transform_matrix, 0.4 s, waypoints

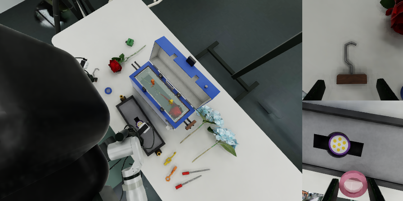R 115 -94 68, 15 10 -98, 17 -98 -7, 45. L 73 382 53, 39 27 -88, 57 -82 0, 82. Camera 202 -124 894, 12 18 -98, 82 -58 0
right matrix: 0.974 0.169 0.153 0.115 0.155 -0.983 0.099 -0.094 0.167 -0.073 -0.983 0.068; gripper: 0.045
left matrix: 0.719 0.575 0.391 0.073 0.506 -0.818 0.271 0.382 0.476 0.003 -0.879 0.053; gripper: 0.082

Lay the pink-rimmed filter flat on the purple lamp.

right matrix: 0.990 -0.012 0.141 0.154 -0.012 -1.000 0.001 -0.051 0.141 -0.003 -0.990 0.071; gripper: 0.035
left matrix: 0.718 0.576 0.391 0.073 0.507 -0.818 0.272 0.382 0.476 0.003 -0.879 0.053
